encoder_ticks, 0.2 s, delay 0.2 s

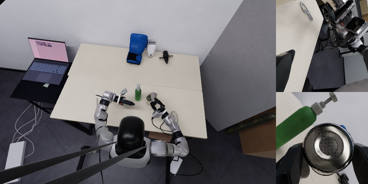R joints -13 -56 20 -5 -3 -31 2, 319 -110 156, 70 71 8, 35 -45 82, 50. L joints -64 37 -27 37 -50 76 -77, 292 35 139, -11 -97 -19, -40 -13 91, 81. Camera -96 -24 1053, 47 3 -88, 11 -99 2
1895,1416,2277,1987,2010,1701,2066,50,1319,2471,1746,2473,1480,2917,1168,81

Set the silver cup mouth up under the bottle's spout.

1912,1510,2310,2049,1771,1563,1929,10,1349,2450,1733,2538,1429,2929,1150,81
